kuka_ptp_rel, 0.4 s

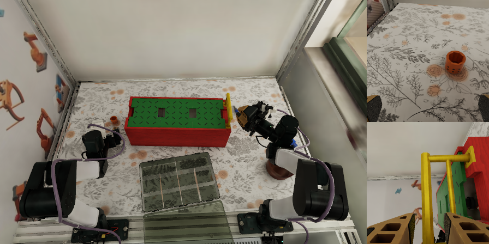R joints -11 83 29 53 -55 91, 371 -235 205, 72 70 -3, -4 0 -100, 28. L joints 1 90 23 41 -11 -2, 386 339 65, 88 19 -43, 20 -98 -1, 93. Camera -102 16 879, 54 -3 -84, -5 -100 1

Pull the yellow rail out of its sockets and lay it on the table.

R: PTP_REL {A1 -0.13, A2 0.39, A3 0.19, A4 0.06, A5 -0.37, A6 0.19}
R: GRIP(28.3)
